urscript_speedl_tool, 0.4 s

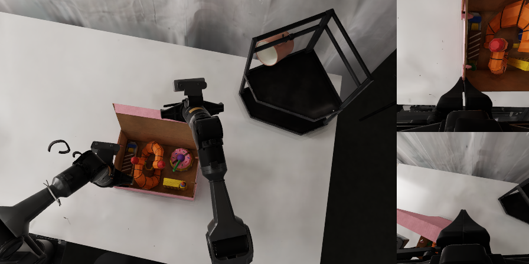R -31 1004 374, -22 78 59, 97 15 17, 0. L -268 1177 188, 1 100 -1, 99 -1 -16, 5. Camera 1272, 0 96 28, 100 0 0

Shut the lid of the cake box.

speedl(in_tool([-0.002, 0.001, 0.002, 0.00, -0.01, 0.00]), a=5) # right
rq_move(255) # right
speedl(in_tool([0.000, 0.000, 0.000, 0.00, 0.00, 0.00]), a=5) # left
rq_move(255) # left
